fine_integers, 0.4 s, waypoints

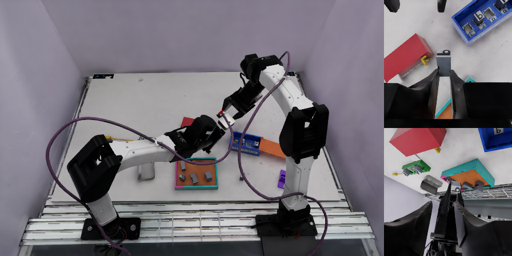R 354 -116 181, -3 42 -91, -71 -65 -27, 36. L 297 -64 119, 61 -54 -58, -75 -64 -18, 18. Camera -172 7 881, 56 1 -83, -2 -100 -2
35376,-11646,18118,-25363,10422,2721,3588,29674,-6445,11939,23180,-12012,12963,1838

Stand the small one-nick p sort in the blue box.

33123,-11425,17444,-25403,11101,4318,3596,29978,-7099,14132,22514,-11828,13703,0
